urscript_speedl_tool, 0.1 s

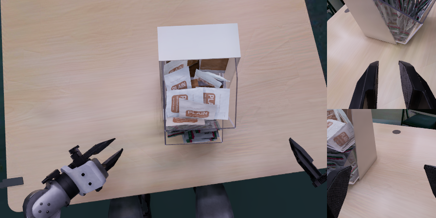R 260 525 61, -50 27 83, 86 6 50, 82. L -104 610 39, 65 42 63, 55 31 -78, 22. Camera 715, -1 98 19, 100 1 0

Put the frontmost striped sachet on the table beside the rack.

speedl(in_tool([0.000, 0.000, 0.000, 0.00, 0.00, 0.00]), a=5) # right
rq_move(0) # right
speedl(in_tool([0.076, 0.063, 0.057, -0.45, 0.03, 0.50]), a=5) # left
rq_move(187) # left
